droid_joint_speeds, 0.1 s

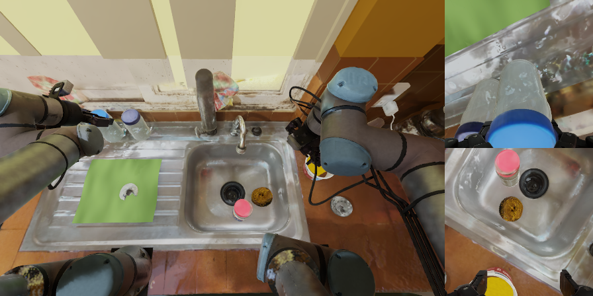R joints 76 -112 130 -111 -92 46, 345 -260 178, 3 -5 -100, 87 50 0, 88. L joints 98 -90 130 -157 -106 30, 495 426 160, 48 -22 -85, 42 91 0, 71. Camera 75 3 754, 44 -2 -90, -1 -100 1

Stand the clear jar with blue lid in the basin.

[0.00, 0.00, 0.00, 0.00, 0.00, 0.00, 0.00, -0.02, -0.42, 0.11, 0.30, 0.01, -0.02, 0.65]
